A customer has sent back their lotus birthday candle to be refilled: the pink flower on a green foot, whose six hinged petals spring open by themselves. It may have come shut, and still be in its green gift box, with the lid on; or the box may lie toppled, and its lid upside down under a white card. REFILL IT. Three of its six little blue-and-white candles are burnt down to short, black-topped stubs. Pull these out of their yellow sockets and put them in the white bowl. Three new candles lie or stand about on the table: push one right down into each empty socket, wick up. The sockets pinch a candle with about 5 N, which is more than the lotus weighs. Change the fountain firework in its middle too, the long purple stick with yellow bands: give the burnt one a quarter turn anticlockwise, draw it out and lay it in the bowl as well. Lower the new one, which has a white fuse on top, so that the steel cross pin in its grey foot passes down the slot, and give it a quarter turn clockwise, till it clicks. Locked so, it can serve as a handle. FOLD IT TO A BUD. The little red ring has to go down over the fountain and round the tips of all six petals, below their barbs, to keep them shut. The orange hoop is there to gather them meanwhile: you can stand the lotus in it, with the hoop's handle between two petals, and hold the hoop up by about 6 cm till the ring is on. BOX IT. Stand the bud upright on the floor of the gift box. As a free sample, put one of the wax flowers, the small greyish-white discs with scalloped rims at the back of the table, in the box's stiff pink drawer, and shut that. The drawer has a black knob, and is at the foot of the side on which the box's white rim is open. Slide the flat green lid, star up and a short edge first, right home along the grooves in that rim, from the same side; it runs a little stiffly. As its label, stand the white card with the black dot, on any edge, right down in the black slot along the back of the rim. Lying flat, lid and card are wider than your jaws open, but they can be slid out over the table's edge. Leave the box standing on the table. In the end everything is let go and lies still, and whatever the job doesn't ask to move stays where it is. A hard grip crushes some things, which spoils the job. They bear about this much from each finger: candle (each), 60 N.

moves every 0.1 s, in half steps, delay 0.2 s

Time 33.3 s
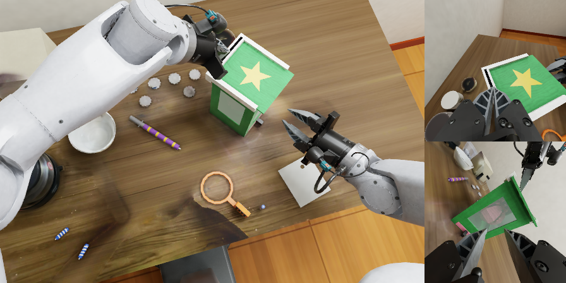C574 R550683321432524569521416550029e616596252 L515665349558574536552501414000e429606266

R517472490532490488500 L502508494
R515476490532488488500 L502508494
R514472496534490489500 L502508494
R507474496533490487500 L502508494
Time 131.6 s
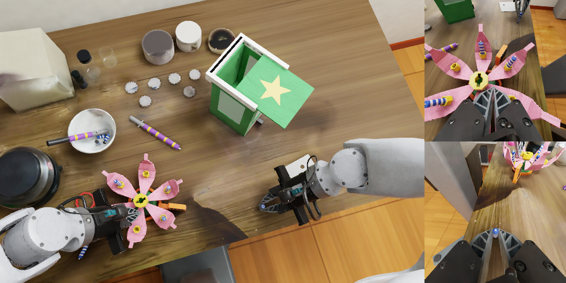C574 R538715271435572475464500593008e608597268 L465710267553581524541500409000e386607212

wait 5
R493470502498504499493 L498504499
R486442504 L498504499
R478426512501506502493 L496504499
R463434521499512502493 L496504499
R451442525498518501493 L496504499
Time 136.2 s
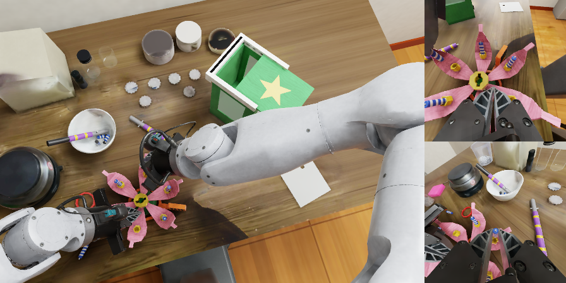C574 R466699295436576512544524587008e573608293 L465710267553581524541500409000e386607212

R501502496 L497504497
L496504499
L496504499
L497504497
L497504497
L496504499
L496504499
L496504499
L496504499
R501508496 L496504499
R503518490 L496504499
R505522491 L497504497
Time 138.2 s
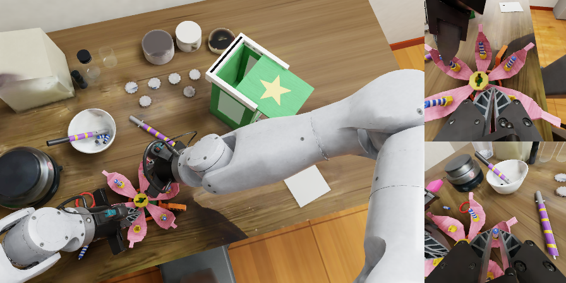C574 R467705292436576512544524587008e572612292 L465710267553581524541500409000e386607212

R505514495 L497504497
R505510495 L494504498
R507510496 L494504498
R507510496 L494504498
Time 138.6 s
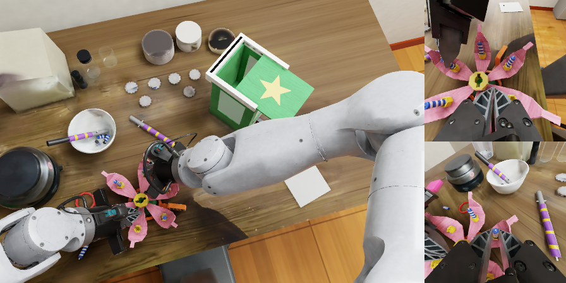C574 R466706292435575512544524587008e572613292 L465710267553581524541500409000e386607212

R507510496 L494504498
R507510496 L494504498
R507510496 L494504498
R507510496 L494504498
R507510496 L494504498
R505508497 L491490495
R504504499 L487474494
R504504499501500498514 L479452494
R504504499501500498509 L469440491
R502504499498500499505 L464442494
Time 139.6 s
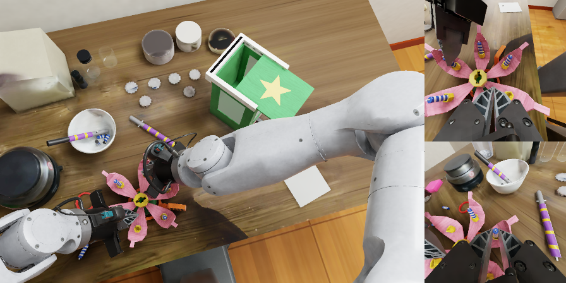C574 R466706292435575512544523587009e572612292 L463707266553582523541499409000e385605209

R500476506 L463462475512506503514
R502450513 L459478455521512506509
R501442519 L465488448515510504505
R519462491501512504494 L465490446513510506506
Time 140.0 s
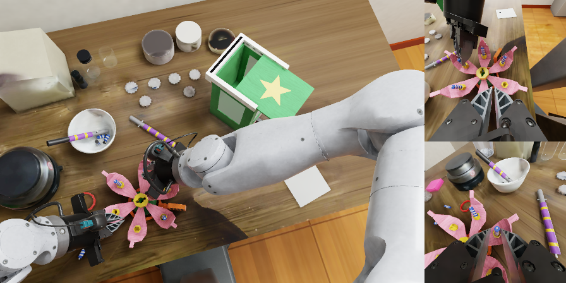C574 R467704291436576511543524587017e573612292 L456698262552581526536506407007e384598197

R536478462496522505494 L464490444519514507507
R540492449493518504500 L467492447515512504500
R541492451492518506500 L465492448515510504509
R544492448492522506500 L460490443519512507509
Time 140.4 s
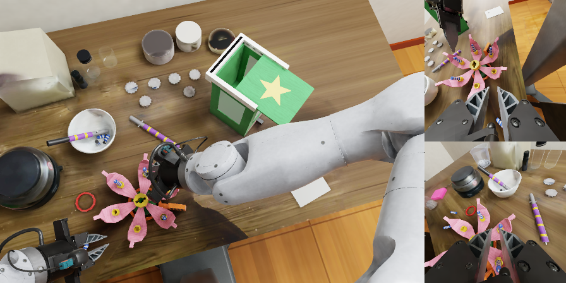C574 R471697288435574517551526582012e579609290 L449696251552580531526520406015e387592181

R542494449493520504500 L465492448515510506500
R530520454492518506489 L481496472527534516500
R522546459492520506489 L493498494542560529500
R515540469494512500500 L500498500547568532500
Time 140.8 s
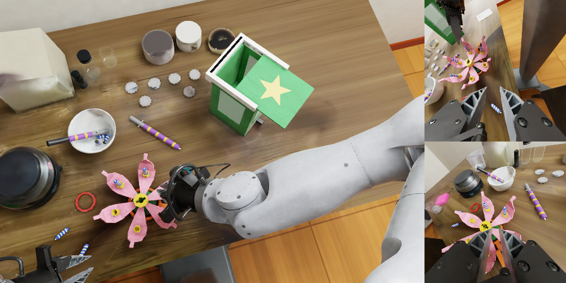C574 R478695279434571523560532573006e586612285 L443694241552578536511536407024e391586169

R505516483 L501496502547570532500
L500498500545570532500e498490508
L499498502547570532500e495490509
L502500499547570532500
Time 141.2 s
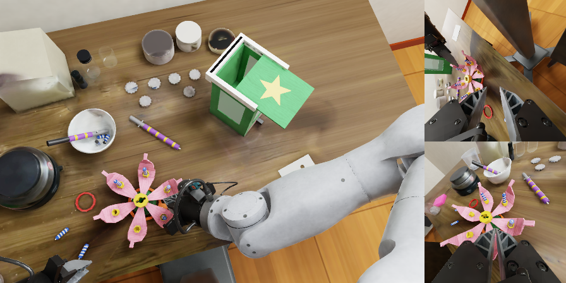C574 R480700274434571525565535568000e586617283 L442694241552578536455560434024e392585169

L502498501547568532500
L499498502547568532500
L501498502547570532500
L499498502547570532500
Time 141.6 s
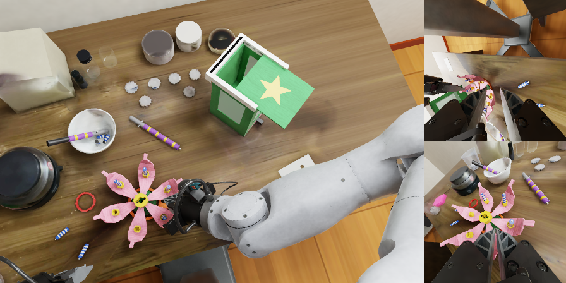C574 R480701274434571525565535568000e586617283 L442694240551578536418557493024e391583170

L499498504547570532500
L474508518533544522500
L451518532522518510500
L454518529515508506500
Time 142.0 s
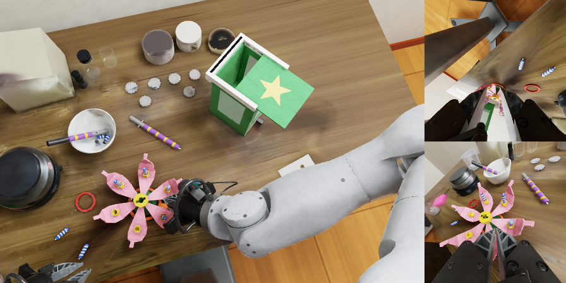C574 R480701274435571526565535568000e586617283 L442695241552578536419530551024e391583171

L456518531514510508500
L448520537520514510500
L456516531515510506500
L456518529513508506500
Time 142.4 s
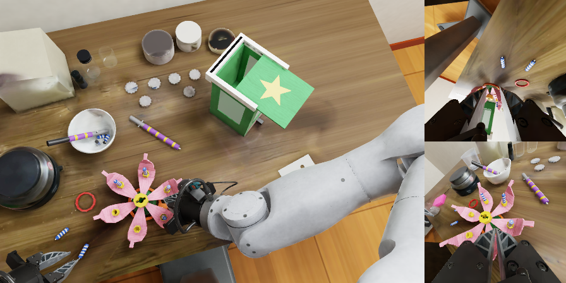C574 R480701274435571526565535568000e586617283 L432699246551576541423518561024e389586174

L453520532517510507500
L456522529514510508500
L477512516509506505500
L487514511506502502500
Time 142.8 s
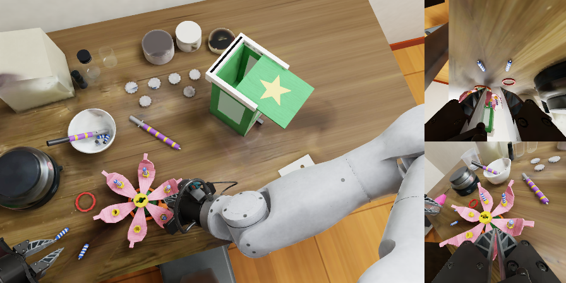C574 R480701274435571526565535568000e586617283 L423703252550574545427508568024e387590179

L487522509505502504500
L489524509
L491518508502502501500
L492514506
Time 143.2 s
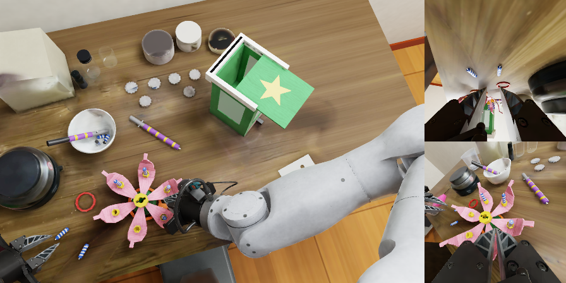C574 R480701274435571526565535568000e586617283 L420707254550573547429503570024e386593182

L495510505504502501500
L496508505
L495508505
L495508505
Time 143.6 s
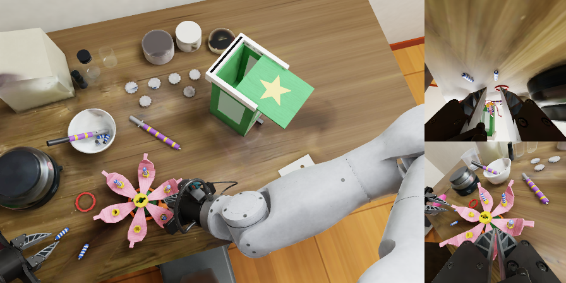C574 R480701274435571526565535568000e586617283 L418710255550572548430501572024e385595185

L496508505502500501500
L499506504
hold
hold
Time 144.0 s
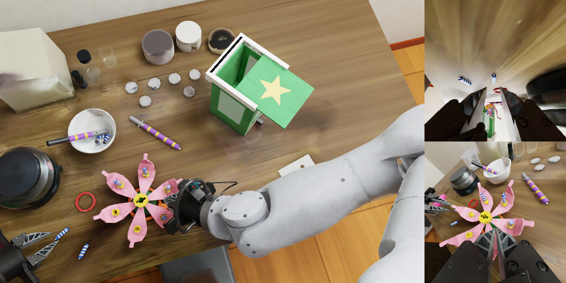C574 R480701274435571526565535568000e586617283 L417711255550572548430501572024e385596186

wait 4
R485524508500498500500 L518490487502486501500
R468548516 L539482472502472501500
R477536508 L536486469497482497500
R479522500 L531488471497484497500
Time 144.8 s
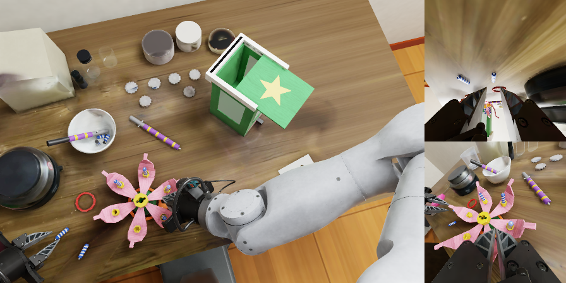C574 R479704276435571526565535568000e584618284 L419710255545572553425498566024e386595185

R479520502 L527486477500478500500
R478518504 L535488471499480498500
R487510501 L522494481498488499500
R494506498 L515506485498492499500
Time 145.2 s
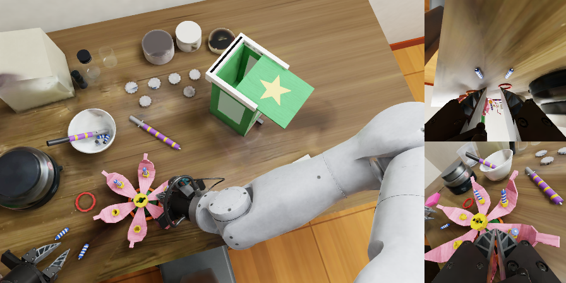C574 R474709277435571525564535568000e579622285 L426708250538572559416499555024e387591180

R499504498 L512512489500492500500
R501504498 L518512488499492498500
R501504498 L517510490499494498500
R501504498 L513508491500496500500
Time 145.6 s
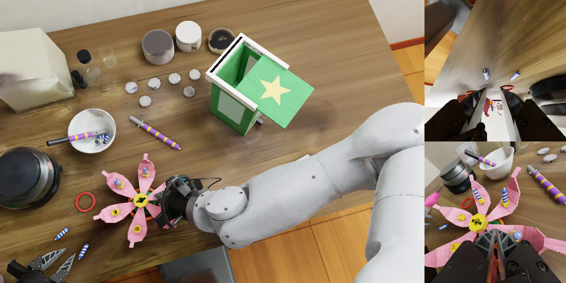C574 R473710278434571525564535568000e578623285 L428709247533572561413499548024e387592181

R501504498 L510508493500496500500
R501506498 L510506495499496498500
R501506498 L510506495499496498500
R503506497 L508506494500496500500
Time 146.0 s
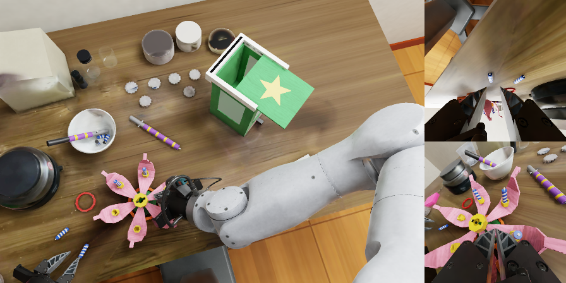C574 R473711278434571525564535568000e578623285 L430711246531572562411499545024e386594182

R503506497 L507504496
R503506497 L507500498
R505506497
R505506497
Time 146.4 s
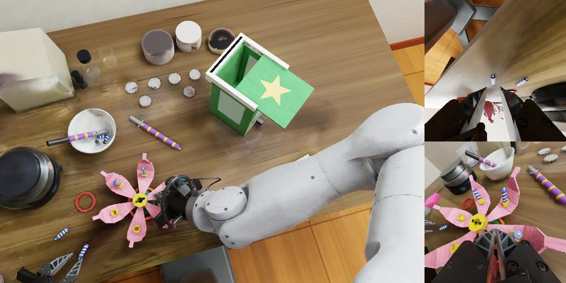C574 R473711278434570525564535568000e578623285 L431712245530572563410499543024e386595183

R505506497
R505506497
R505506497
R505506497
R505506497
R505506497 L500514500
R505506497 L499524502
R505506497 L501524502
R505506497 L501518502
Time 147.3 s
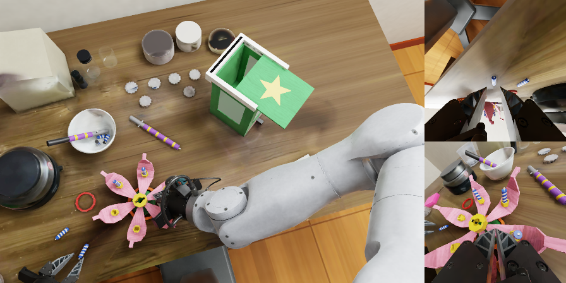C574 R473711278434570525564535568000e578623285 L431713245530572563410500543024e386596184

R505506497 L501516502
R505506497 L499514502
R505506497 L499512502
R505506497 L499508502
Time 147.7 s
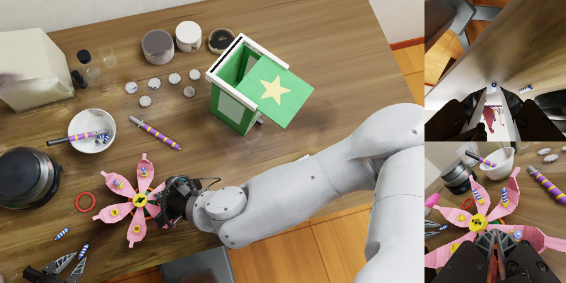C574 R473711278434570525564535568000e578623285 L432717245530572563410500544024e385599187

R505506497 L499508498
R505506497 L495508495
R505506497 L497506495
R505506497 L499502498500502500476
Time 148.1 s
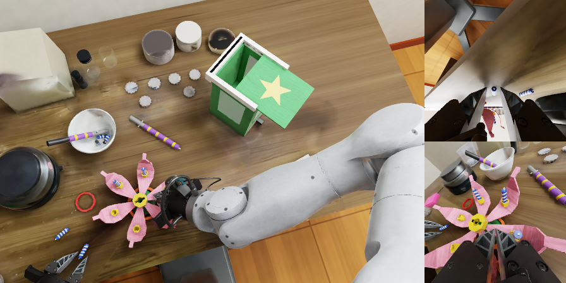C574 R473711278434570525564535568000e578623285 L432718245530572563410500544024e385600188

R505506497 L498502499500502500476
R505506497 L498502501500500500490
R505506497 L496502501500500500493
R505506497 L498502501500500500493
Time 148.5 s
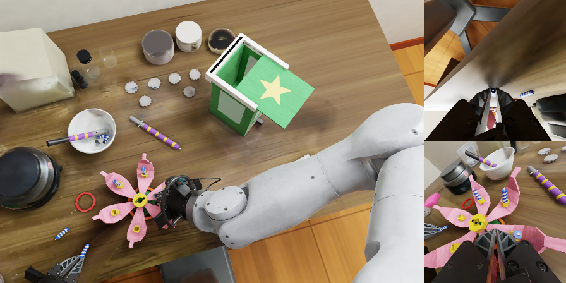C574 R473711278434570525564535568000e578623285 L432719245531572562410500544008e385601189

R505506497 L498502501500500500493
R505506497
R505506497
R505506497
R505506497
R505506497
R505506497
R505506497
R505506497
R505508497 L497474512495500503493
R505508497 L496446522491500504493
R505508495 L494426534495498503493
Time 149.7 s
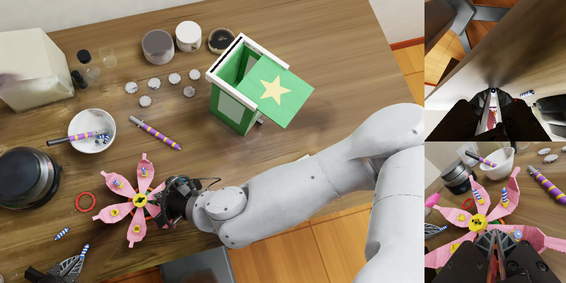C574 R473711278434570525564536568000e578623285 L432718245531573561411500545008e385600188

R505508495 L494448527
R505508497 L496462543490500505493
R505508497 L496466557479502508493
R505508495 L499452577483504508493
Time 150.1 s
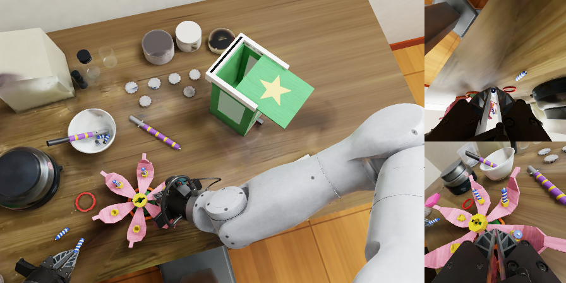C574 R473711278434570526564536568000e578623285 L431709248529578556410501544008e386592181

R505508495 L501458575478504510493
R505508497 L507458579473504513493
R505508497 L511468557488504507493
R505508495 L511472549488504507493
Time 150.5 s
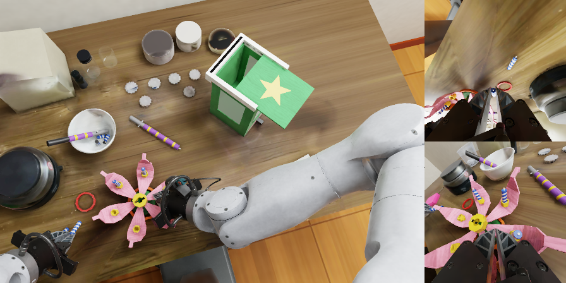C574 R473711278434570526564536568000e578623285 L430703259523590537411504545008e386593184

R505508495 L507476540470504510493
R505508495 L514468558469506512493
R505508495 L514472554471506515493
R505508495 L518474545471506513493
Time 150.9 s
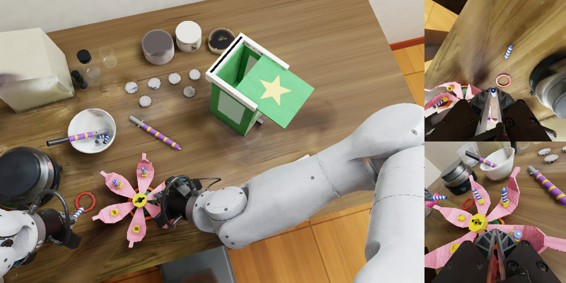C574 R473711278434570526564536568000e578623285 L432698266517597518411507546008e384597197

R505508495 L521478537469504512493
R507508496 L508480531468508518493
R505508495 L505480526469508520493e572398656
R505508495 L511486512467508520493
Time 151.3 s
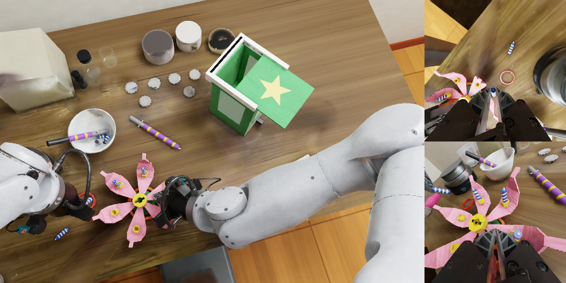C574 R473711278434570526564536568000e578623285 L437695272510599491412513545008e388592223

R505508495 L512492503467508520493
R505508495 L520498489466506517493
R505508495 L520500481466506517493e651446604
R505508495 L520504473468508518493e660466588
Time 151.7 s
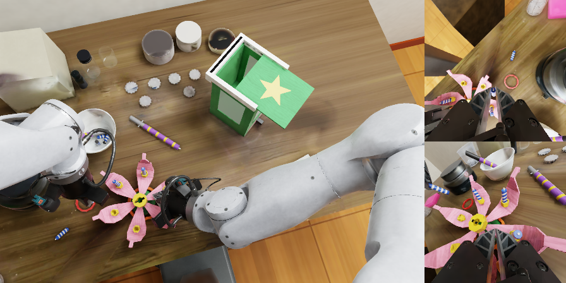C574 R473711278434570526564536568000e578623285 L441693271499594466412516544007e406576251

R507508496 L516506473472508517493
R507508496 L512506481480506511493
R505508495 L506516493492502506493e569510522
R505508495 L501524502e548512514
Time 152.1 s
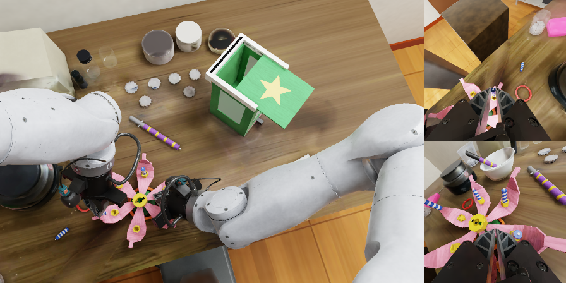C574 R473711278433570526564536568000e578623285 L447693265490583445412518544007e433571267

R505508495 L501524502
R505508495 L503518503
R505508495 L506516502e535508508
R505508495 L504514501e544504506
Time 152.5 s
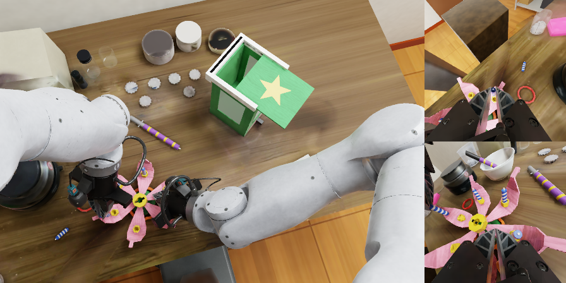C574 R473711278433570526564536568000e578623285 L448698265488582444412517544007e443573270

R505508495 L499510502
R505508495 L501510502
R505508495 L503510503
R505508495 L503510503e526506503
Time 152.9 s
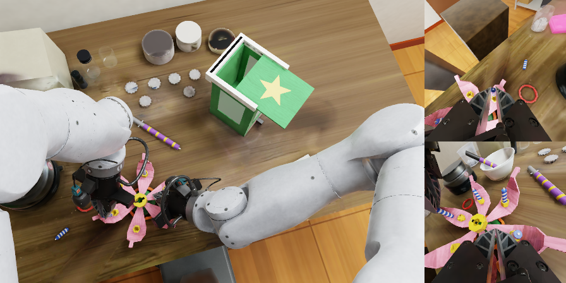C574 R473711278433570526564536568000e578623285 L448700265488582444412517544007e449575271

R505508495 L502506501e526502503
R505508495
R507508496
R505508495
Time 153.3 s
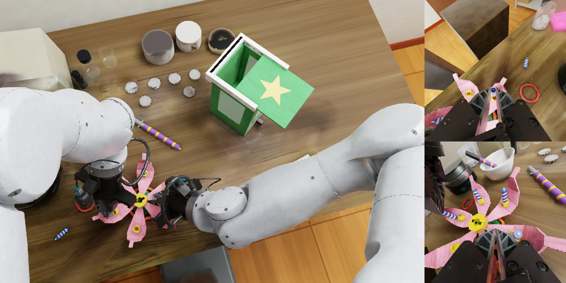C574 R473711278433570526564536568000e578623285 L448702265488582444412517544007e451576272

R505508495
R505508495
R505508495
R505508495
R505508495 L500502506
R505508495 L499504512498500499493
R507508496 L499510510
R505508495 L503514505
R505508495 L502508501e516508502
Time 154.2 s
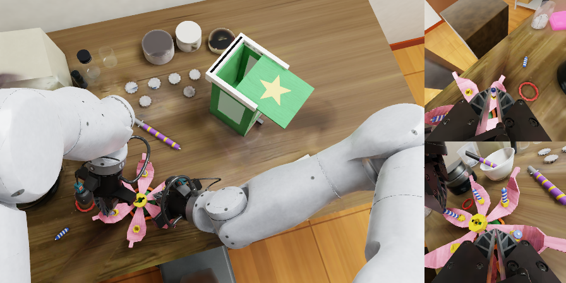C574 R473711278433570526564536568000e578623285 L449702267488581443412517544007e452577272

R505508495 L502508501e518506501
R507508496 L501510502
R507508496 L501508502
R505508495 L503510503
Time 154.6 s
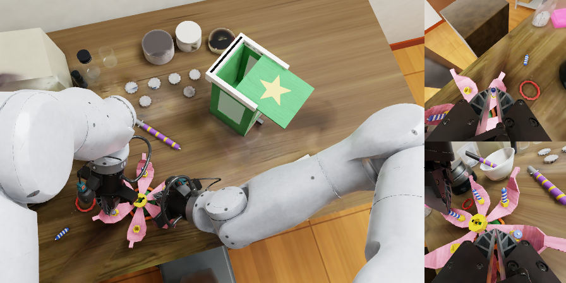C574 R473711278433570526564536568000e578623285 L449704267488581443412518543007e454579272

R505508495 L503512505
R507508496 L503510505
R507508496 L503510505
R507508496 L505508505
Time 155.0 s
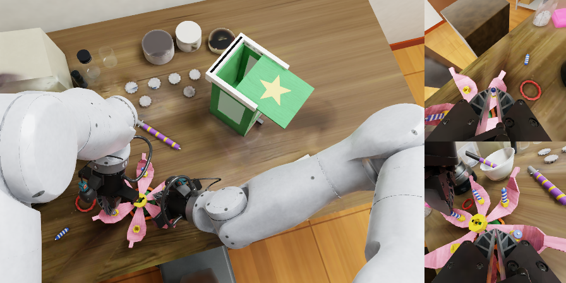C574 R473711278433570526564536568000e578624285 L449705267488581442411517543007e454580272

R507510496 L505508505
R507510496 L505508505
R507510496 L505508505
R507510496 L505508505
R507510496 L505508505
R507510496 L505508505
R507510496 L500502500
R507510496 L497494495
R507510496 L497496497502502499514
R507508496 L497498497500500500509
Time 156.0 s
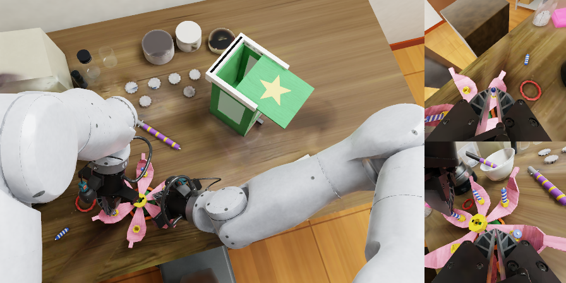C574 R473710278433570526564536568000e578624285 L449705267488581443412517543007e454580272

R507508496 L498500499500500500505
R507508496
R507508496
R507508496
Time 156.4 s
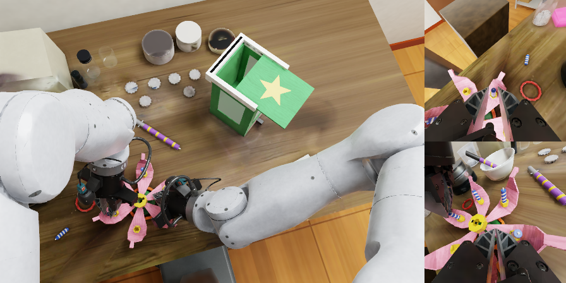C574 R473711278433570526564536568000e578624285 L449704266488581443412518544016e453578272

R507508496 L492464498
R507508496 L487430494
R507508496 L478436496515502492500
R507508496 L471456494527504485500
R507508496 L466464486530504484506
R507508496 L466470486530502484506
